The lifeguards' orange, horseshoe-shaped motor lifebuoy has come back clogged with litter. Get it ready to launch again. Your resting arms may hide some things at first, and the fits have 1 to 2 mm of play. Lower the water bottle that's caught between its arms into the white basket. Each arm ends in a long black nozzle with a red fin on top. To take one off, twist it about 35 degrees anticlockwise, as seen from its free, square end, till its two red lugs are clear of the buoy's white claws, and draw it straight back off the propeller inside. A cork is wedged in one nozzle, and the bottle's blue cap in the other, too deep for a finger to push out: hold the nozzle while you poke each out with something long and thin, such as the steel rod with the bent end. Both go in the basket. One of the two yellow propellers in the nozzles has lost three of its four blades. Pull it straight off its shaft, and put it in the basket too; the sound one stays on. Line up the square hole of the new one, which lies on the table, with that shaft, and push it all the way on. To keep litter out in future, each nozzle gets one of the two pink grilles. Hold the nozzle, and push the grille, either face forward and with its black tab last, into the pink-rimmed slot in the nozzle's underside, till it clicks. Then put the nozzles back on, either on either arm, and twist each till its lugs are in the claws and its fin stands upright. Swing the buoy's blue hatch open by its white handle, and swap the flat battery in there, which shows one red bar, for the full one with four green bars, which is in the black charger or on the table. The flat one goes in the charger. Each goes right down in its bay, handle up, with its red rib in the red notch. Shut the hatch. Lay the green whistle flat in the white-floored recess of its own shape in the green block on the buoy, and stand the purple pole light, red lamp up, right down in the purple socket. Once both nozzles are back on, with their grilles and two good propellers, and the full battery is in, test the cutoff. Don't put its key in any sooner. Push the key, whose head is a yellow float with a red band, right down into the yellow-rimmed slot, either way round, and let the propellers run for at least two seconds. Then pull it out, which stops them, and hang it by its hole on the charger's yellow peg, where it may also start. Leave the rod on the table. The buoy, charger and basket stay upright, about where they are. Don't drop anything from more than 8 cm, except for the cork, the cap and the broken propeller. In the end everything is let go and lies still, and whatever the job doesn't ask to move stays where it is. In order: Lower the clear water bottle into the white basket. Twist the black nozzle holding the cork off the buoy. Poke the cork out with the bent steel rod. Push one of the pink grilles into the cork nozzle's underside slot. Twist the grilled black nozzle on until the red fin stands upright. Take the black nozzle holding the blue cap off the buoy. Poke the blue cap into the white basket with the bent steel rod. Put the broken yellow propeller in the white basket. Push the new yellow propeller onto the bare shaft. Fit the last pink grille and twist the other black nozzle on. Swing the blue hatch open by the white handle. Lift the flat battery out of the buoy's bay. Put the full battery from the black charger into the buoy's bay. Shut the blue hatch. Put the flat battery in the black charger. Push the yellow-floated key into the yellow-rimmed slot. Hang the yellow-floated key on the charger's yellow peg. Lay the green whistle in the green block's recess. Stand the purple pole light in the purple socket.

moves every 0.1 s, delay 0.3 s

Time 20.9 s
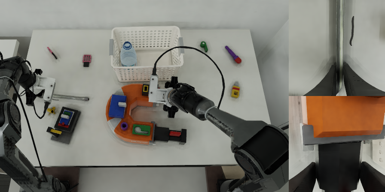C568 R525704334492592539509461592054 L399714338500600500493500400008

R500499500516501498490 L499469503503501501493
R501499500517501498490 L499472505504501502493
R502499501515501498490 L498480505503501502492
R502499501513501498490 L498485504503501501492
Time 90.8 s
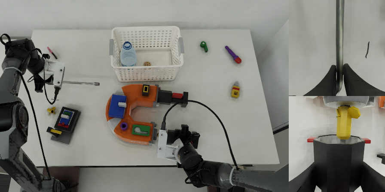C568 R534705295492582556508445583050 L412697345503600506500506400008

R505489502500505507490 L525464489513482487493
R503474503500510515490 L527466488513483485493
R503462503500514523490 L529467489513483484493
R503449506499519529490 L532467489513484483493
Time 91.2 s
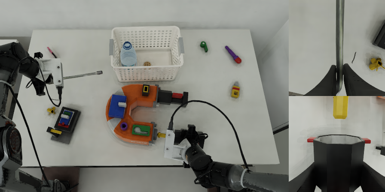C568 R537702295488581557513444582050 L420680337511597522523519405008

R500441509499522532490 L534467489513484482493
R496434514497524533490 L537467488513485480493
R493431517495526534490 L539468488512486479493
R487428524492526534490 L546466483512487475493
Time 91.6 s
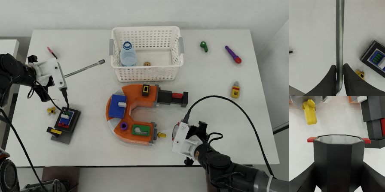C568 R538689297478577560540451578050 L428670331519592535540525412008

R483427530491526533490 L553464480512487471493
R478429539489524533490 L560464475508489466493
R474432547487523533490 L563465474505491462493
R467443557484520533490 L566470472498494460493
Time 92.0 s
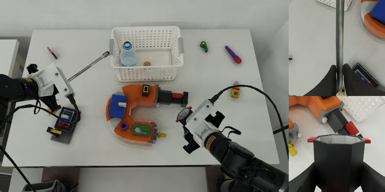C568 R538667303473574562576477561050 L442658320532581549556526421008

R463449565483517535490 L567474471493496459493
R460465571481513536490 L567481471484498459493
R459476575481511538490 L567487471477500460493
R459494574480508538490 L564495474470500464493
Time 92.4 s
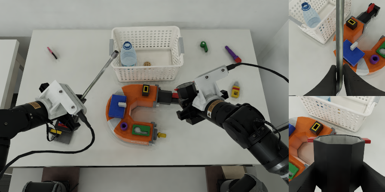C568 R531653318468580551592512538050 L463649304556565551565504424008

R460505571479506538490 L560501477465500469493
R465511560481505535490 L555509481461498475493
R470511551483506533490 L552516485457497480493
R476504539488506528490 L549525489454495485493
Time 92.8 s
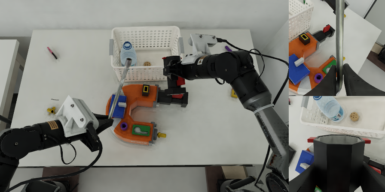C568 R520658339448580529585549519050 L483647288579553532555462426008

R479496532492506525490 L546532491453493490493
R484484524497505521490 L541539492453491495493
R487475519500505518490 L538542493453490498493
R490471514502505514490 L530534506463491500493
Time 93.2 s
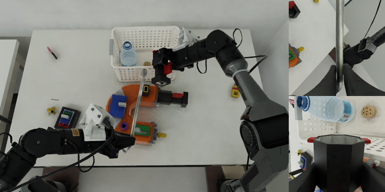C568 R513674351433573513574567501050 L497654279587549508547426452008

R493471513504505512490 L524526518472492500493
R494471512504506511490 L517514522484494499493
R494471511504506511490 L513505520491496498493
R494471511504506511490 L510500513494498497493
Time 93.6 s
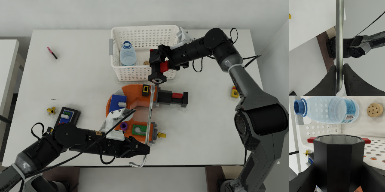C568 R511675352429570510570572498050 L504665277586551496550414488008

R494471511504506511490 L509500507495500497493
R495472511504505510490 L509501504495500497493
R495475509504504508490 L509500503495500497493
R495479504503503506490 L509500503495500497493
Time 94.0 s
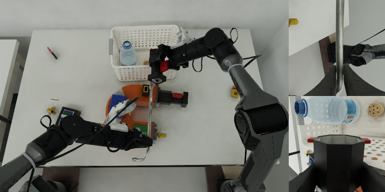C568 R511674353428568510568573497050 L505667281586551498551414494008

R495485500502501504490 L509500503495500497493
R497490498 L507500502496500498493
R498495498 L504499501
R499498498 L502499500
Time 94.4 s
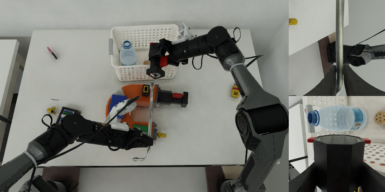C568 R510669356424563516564577497050 L506667282586550496550414496008

hold
hold
hold
hold
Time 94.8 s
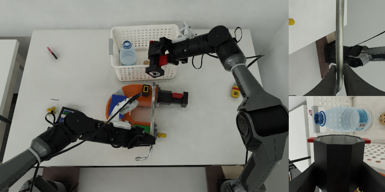C568 R510668356424562516563578497050 L508667282587549496549413498008

L498502506
L497503512501501500493
L498503520
L499501525
L500500527
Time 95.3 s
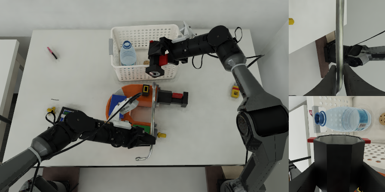C568 R510668356424562516563578497050 L507667284587549495549413498008

L501499527
L501500527501502500493
L501499526
L501498525
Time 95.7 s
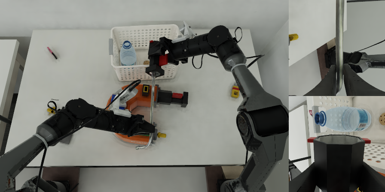C568 R510668356424562516563578497050 L507667294587549496549413498008

L500497525
L499496522
L499495520501501500493
R499501498 L498495522
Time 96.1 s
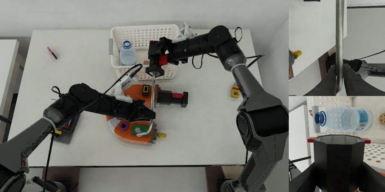C568 R510668356424562517563578497050 L508668304587549494549413497008

R499501497 L497494525502497500493
R499501496 L497494527502496500493
R497501495 L497494530502495500493
R497501495 L497495531501495500493
